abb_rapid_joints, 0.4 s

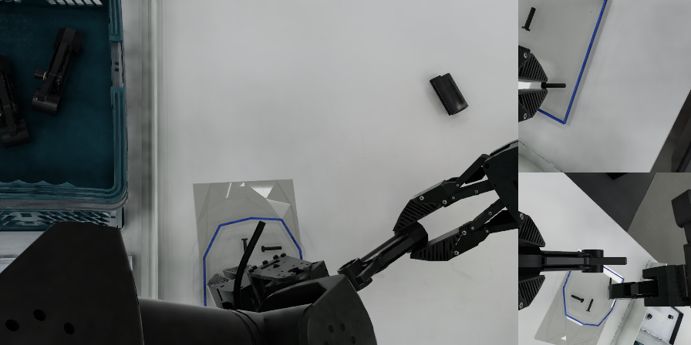R joints -51 -36 63 -50 -8 -33 80, 421 -179 123, -29 58 -76, 86 50 6, 30. L joints -76 11 -128 -90 -20 31 -54, 388 25 19, 22 10 -97, -39 92 0, 7. Camera 295 193 846, 26 -25 -93, -6 -97 24
T_ROB_R: MoveAbsJ [-51.1,-36.4,63.2,-49.7,-8.1,-32.8,79.7], vmax, fine, tool0;
T_ROB_R: g_MoveTo 29.9;
T_ROB_L: MoveAbsJ [-75.5,11.0,-127.5,-90.3,-19.9,31.2,-53.8], vmax, fine, tool0;
T_ROB_L: g_MoveTo 7.2;

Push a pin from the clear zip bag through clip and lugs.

T_ROB_R: g_MoveTo 0.0;
T_ROB_L: MoveAbsJ [-77.2,13.2,-125.3,-95.2,-21.9,32.3,-57.6], vmax, fine, tool0;
T_ROB_L: g_MoveTo 0.0;
